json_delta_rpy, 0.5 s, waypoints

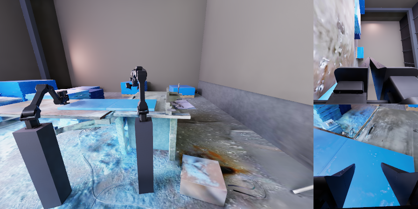R 439 -313 199, 70 15 -70, 20 -98 0, 65. L 645 527 93, 97 23 2, -2 -2 100, 0. Camera -842 -387 378, 95 -14 -28, -15 -99 0

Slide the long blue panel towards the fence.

{"right": {"position": {"x": 0.0, "y": 0.2, "z": -0.2}, "grip": 0.75}, "left": {"position": {"x": 1.2, "y": -21.4, "z": 0.4}, "rotation": {"roll": -0.5, "pitch": 0.1, "yaw": -2.3}}}
